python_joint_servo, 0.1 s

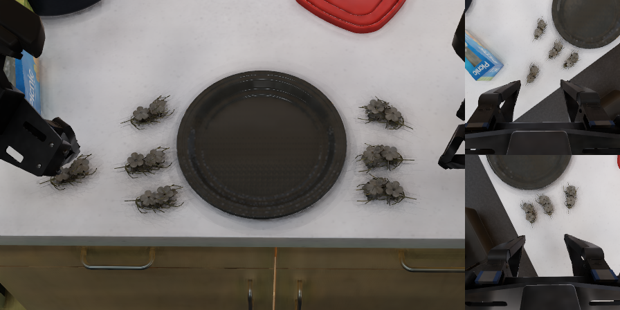R joints 0 27 21 42 39 -101, 424 -216 125, 17 41 -89, 92 -40 -1, 66. L joints 0 12 37 -46 21 78, 401 242 162, 40 -27 -88, -59 -81 -2, 65. Camera -1 -1 852, 48 5 -88, 3 -100 -4
right.servo_j([-0.008, 0.469, 0.369, 0.738, 0.672, -1.757])
right.gripper.move(0.066)
left.servo_j([-0.002, 0.208, 0.637, -0.810, 0.369, 1.361])
left.gripper.move(0.065)

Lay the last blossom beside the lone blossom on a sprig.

left.servo_j([0.015, 0.225, 0.655, -0.825, 0.370, 1.374])
left.gripper.move(0.066)
